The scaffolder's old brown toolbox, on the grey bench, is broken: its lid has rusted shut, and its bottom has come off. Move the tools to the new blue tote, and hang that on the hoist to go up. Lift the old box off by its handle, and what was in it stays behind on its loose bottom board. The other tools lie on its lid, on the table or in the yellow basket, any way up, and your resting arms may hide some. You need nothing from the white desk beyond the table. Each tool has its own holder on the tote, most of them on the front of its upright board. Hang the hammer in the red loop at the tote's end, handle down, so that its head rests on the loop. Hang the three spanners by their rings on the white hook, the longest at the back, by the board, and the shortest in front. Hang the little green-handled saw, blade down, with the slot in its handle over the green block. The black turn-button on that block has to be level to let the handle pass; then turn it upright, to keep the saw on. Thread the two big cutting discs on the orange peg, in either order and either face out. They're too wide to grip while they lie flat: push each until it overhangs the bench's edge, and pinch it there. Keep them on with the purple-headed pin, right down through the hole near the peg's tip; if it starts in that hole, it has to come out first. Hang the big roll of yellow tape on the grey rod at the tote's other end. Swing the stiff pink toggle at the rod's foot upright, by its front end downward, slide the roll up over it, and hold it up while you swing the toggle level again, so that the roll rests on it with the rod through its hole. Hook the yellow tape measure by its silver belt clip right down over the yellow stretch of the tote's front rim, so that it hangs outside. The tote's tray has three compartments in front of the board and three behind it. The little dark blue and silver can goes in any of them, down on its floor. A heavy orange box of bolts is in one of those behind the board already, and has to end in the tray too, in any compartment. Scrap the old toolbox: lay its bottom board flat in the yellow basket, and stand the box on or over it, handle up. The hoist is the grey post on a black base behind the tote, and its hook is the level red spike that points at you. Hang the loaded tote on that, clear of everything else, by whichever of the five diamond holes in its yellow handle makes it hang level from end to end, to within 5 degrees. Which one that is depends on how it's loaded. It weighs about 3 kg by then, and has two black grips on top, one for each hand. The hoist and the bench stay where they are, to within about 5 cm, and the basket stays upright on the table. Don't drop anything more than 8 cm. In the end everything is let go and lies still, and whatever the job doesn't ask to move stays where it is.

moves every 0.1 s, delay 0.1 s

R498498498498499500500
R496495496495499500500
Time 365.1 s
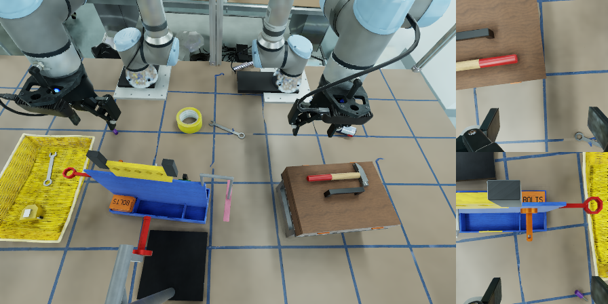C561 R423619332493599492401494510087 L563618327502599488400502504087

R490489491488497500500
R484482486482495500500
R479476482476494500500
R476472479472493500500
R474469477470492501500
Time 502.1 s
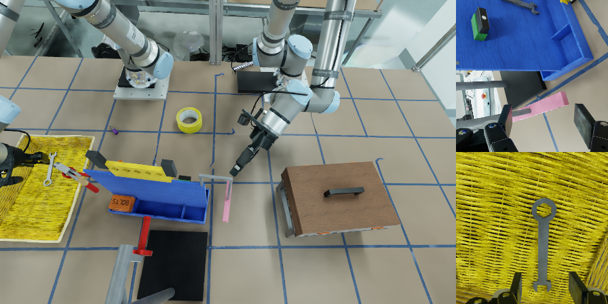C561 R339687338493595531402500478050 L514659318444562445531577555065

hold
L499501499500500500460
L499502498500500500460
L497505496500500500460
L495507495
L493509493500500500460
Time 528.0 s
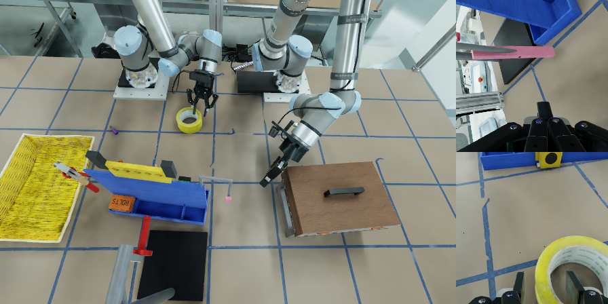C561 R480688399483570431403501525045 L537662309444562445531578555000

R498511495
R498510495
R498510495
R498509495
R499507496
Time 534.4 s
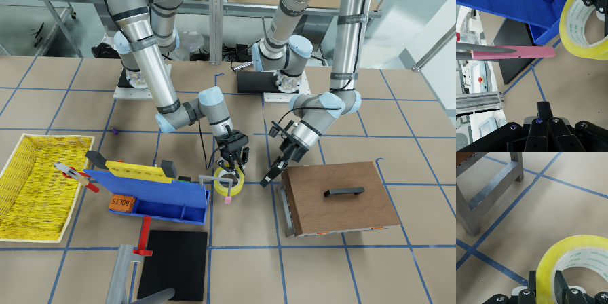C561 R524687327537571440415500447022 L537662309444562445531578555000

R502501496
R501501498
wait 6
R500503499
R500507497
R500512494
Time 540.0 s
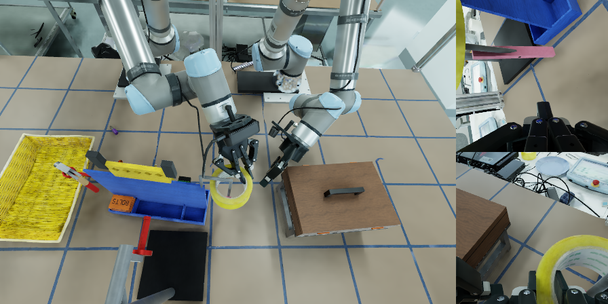C561 R522636304538571441416500446022 L537662309444562445531578555000

R500498501
hold
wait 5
L495504499
L490507497
L488509496
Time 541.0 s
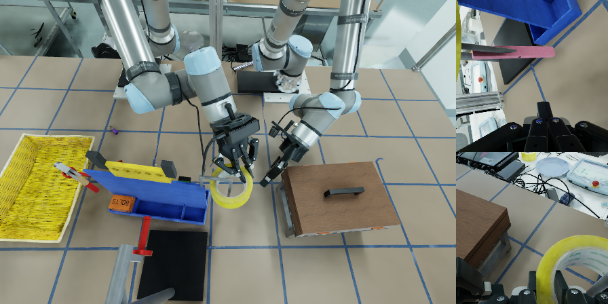C561 R522635304539571441416500446022 L537662309444562445531578555000

L485511495500500499500
L484512494
L482513493
L481514493501500499500
L481515493
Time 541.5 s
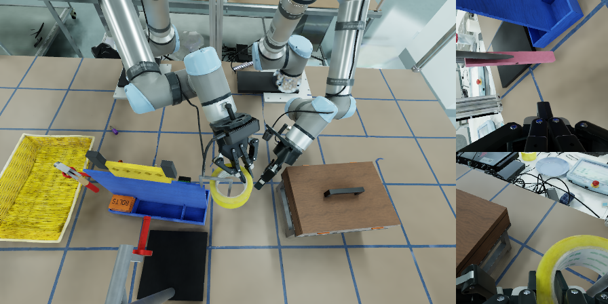C561 R522635304539571441416500446022 L532665308444562445531577555000

L481515493
L481515493
L484512494
L485512493
L486513492501499499500
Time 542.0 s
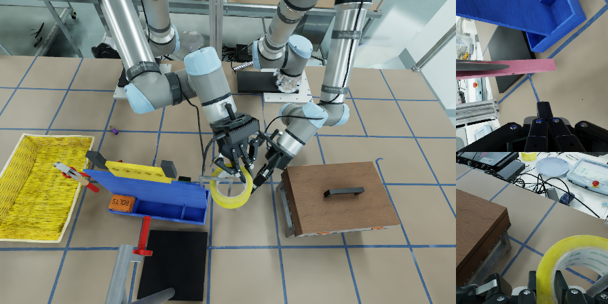C561 R522635304539571441416500446022 L527669306444563446532577556000

L486514491
L485515490
L485516489
L484516489
L484517489
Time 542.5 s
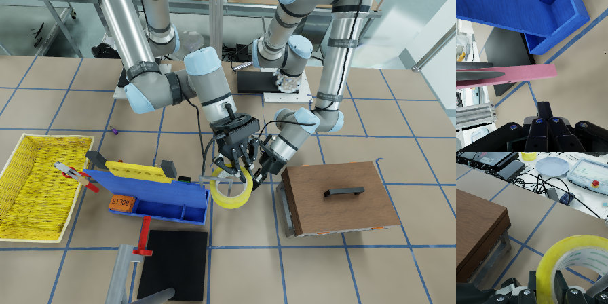C561 R522635304539571441416500446022 L523674304445564446532576557000

L485516490
L486516489
L487516488
L487516487
L488517487
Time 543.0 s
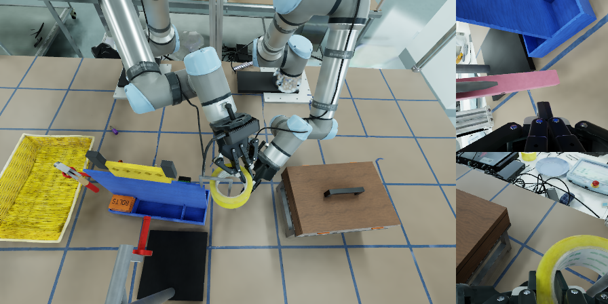C561 R522635304539571441416500446022 L518678300445564446532576557000

L488517486
L487517486
L487516486
L489513489
L489513489
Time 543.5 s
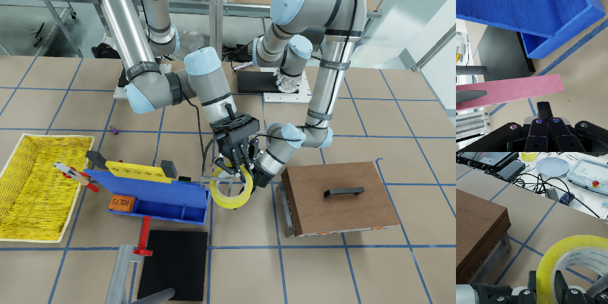C561 R522635304539571441416500446022 L515683296445564446532576557000

L488513489
L491511491
L493508494
L496504499
L498501504
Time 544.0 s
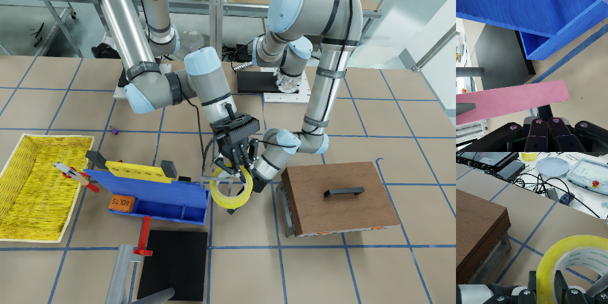C561 R522635304539571441416500446022 L512687294445564446532576557000

L499500508
L500501512
L501500515
L501500517
L502500519
